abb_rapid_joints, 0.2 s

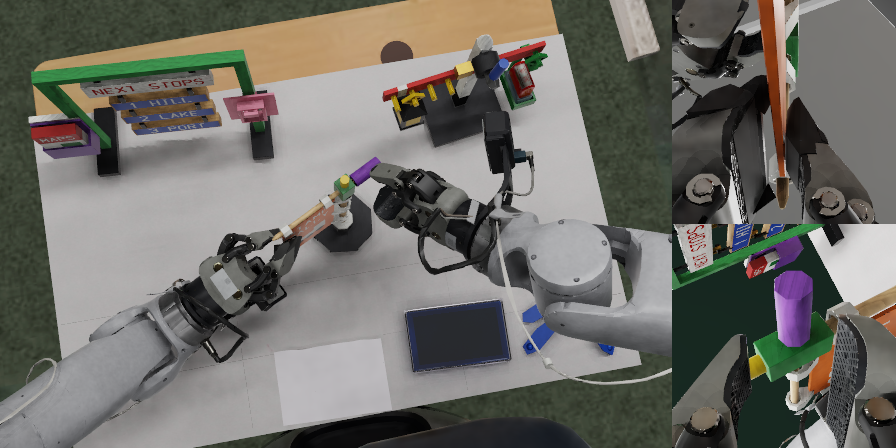R joints -11 -28 -11 -124 85 6 -24, 420 -62 259, 62 61 -48, -46 -21 -86, 34. L joints 37 -50 15 -74 -139 5 -66, 388 55 206, 41 -87 27, 90 43 2, 3. Camera 225 27 1186, 17 -3 -99, -17 -98 0
T_ROB_R: MoveAbsJ [-11.4,-28.5,-10.6,-124.2,85.2,6.3,-23.8], vmax, fine, tool0;
T_ROB_R: g_MoveTo 34.1;
T_ROB_L: MoveAbsJ [37.0,-50.4,14.5,-74.3,-139.2,4.9,-65.9], vmax, fine, tool0;
T_ROB_L: g_MoveTo 3.2;

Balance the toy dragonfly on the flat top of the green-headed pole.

T_ROB_R: MoveAbsJ [-11.0,-26.4,-10.6,-126.3,85.2,6.9,-24.3], vmax, fine, tool0;
T_ROB_R: g_MoveTo 65.9;
T_ROB_L: g_MoveTo 0.0;
